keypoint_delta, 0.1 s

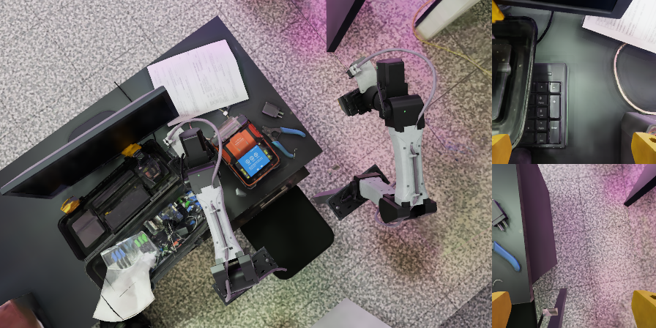R 303 1141 324, -24 88 40, 86 0 51, 72. L -171 1253 172, -36 87 34, 73 3 68, 74. Camera 1429, 0 99 11, 100 0 0

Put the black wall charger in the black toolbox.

R513506498505498505489498497 L526491511494491513491494503
